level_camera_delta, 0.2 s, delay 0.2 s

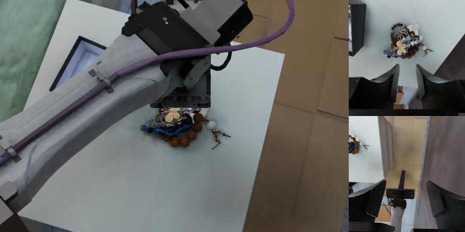R 296 450 50, 12 88 45, 97 0 -26, 87. L 14 641 195, 4 97 23, 100 -4 -2, 35. Camera 755, 0 97 26, 100 0 0

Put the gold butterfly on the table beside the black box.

R500500500 L489507505502495505501
